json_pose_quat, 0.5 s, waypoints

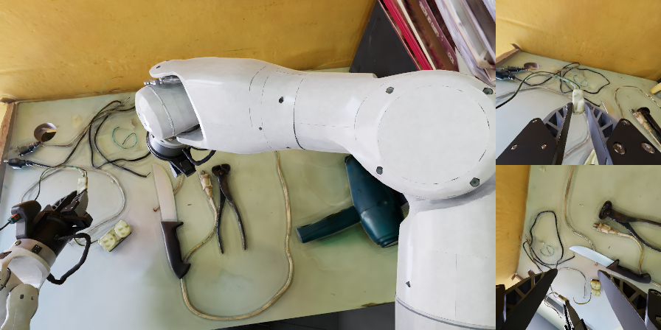R 393 179 176, 12 31 -94, -74 -60 -29, 68. L 312 359 108, 87 -4 -50, 12 -95 29, 19. Camera 112 -20 799, 40 4 -91, 9 -100 0
{"right": {"position": [0.393, 0.179, 0.176], "rotation": [0.169, -0.895, 0.413, 0.013], "gripper": 0.068}, "left": {"position": [0.312, 0.359, 0.108], "rotation": [0.096, 0.857, 0.126, 0.491], "gripper": 0.019}}

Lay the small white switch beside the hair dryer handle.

{"right": {"gripper": 0.069}, "left": {"position": [0.382, 0.221, 0.132], "rotation": [0.224, 0.845, -0.224, 0.430], "gripper": 0.000}}
